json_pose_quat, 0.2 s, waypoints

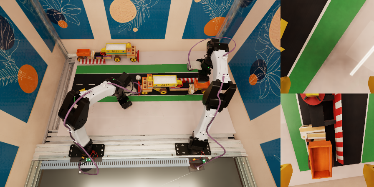R 413 -373 170, 12 8 -99, 99 -7 12, 87. L 302 99 58, 18 -10 -98, -84 -54 -10, 92. Camera -166 -1 943, 50 -1 -87, -1 -100 0
{"right": {"position": [0.413, -0.373, 0.170], "rotation": [0.014, 0.727, 0.682, 0.072], "gripper": 0.087}, "left": {"position": [0.302, 0.099, 0.058], "rotation": [0.001, 0.870, -0.482, 0.104], "gripper": 0.092}}

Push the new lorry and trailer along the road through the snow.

{"right": {"position": [0.405, -0.415, 0.122], "rotation": [-0.005, 0.724, 0.690, 0.003], "gripper": 0.086}, "left": {"position": [0.332, 0.050, 0.092], "rotation": [-0.064, 0.910, -0.326, 0.247], "gripper": 0.093}}
